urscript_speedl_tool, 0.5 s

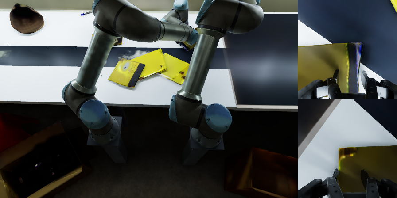R 385 947 1069, -19 97 -12, -82 -22 -53, 49. L 212 949 963, 18 98 11, -84 21 -51, 49. Camera 970, -1 87 49, 100 2 0

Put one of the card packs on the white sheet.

speedl(in_tool([-0.059, 0.067, -0.060, 0.00, -0.04, 0.17]), a=5) # right
rq_move(115) # right
speedl(in_tool([-0.089, 0.035, -0.083, 0.00, 0.05, 0.15]), a=5) # left
rq_move(114) # left
